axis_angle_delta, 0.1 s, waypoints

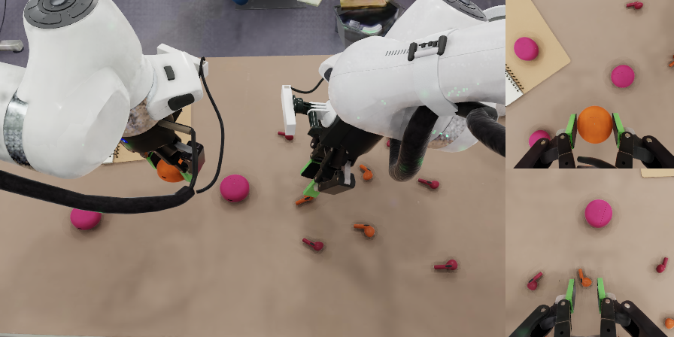R 468 7 46, -7 47 -88, 99 13 -1, 33. L 448 213 105, 20 -7 -98, -38 -92 -1, 49. Camera -12 18 694, 61 10 -78, 7 -99 -8

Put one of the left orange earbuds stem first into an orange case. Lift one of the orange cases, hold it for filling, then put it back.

right position: 0.1 -0.1 -0.1; rotation: 0.94 0.33 0.07 0.5; gripper: 3.3
left position: 0.0 0.0 0.0; rotation: 0.50 0.38 -0.78 0.1; gripper: 0.9
